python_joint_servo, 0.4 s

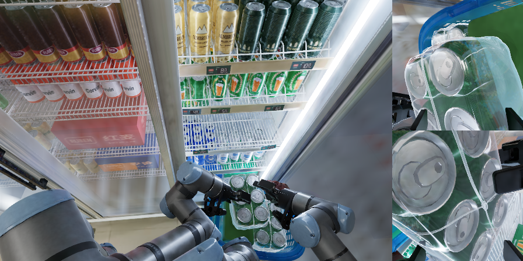R joints 25 -112 141 -99 -44 140, 383 -260 68, 54 53 -65, 32 59 74, 88. L joints 41 -83 132 -172 -120 139, 337 -179 56, -8 -67 -74, 26 70 -67, 88. Camera 73 2 890, 60 0 -80, -1 -100 0
right.servo_j([0.444, -1.953, 2.469, -1.723, -0.773, 2.451])
right.gripper.move(0.088)
left.servo_j([0.714, -1.440, 2.309, -2.997, -2.089, 2.419])
left.gripper.move(0.088)

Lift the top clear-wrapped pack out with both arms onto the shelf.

right.servo_j([0.464, -1.959, 2.464, -1.734, -0.765, 2.494])
left.servo_j([0.724, -1.441, 2.277, -2.967, -2.104, 2.412])
left.gripper.move(0.087)
